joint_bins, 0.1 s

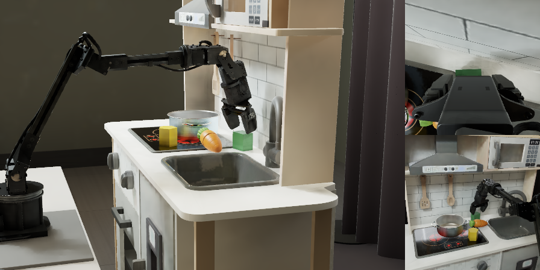R joints -2 29 -32 4 73 -13, 464 -6 56, 33 6 -94, 18 -98 0, 52. Camera -89 -1240 305, 35 92 -20, 94 -35 0

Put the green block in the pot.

128 129 130 128 125 128 255
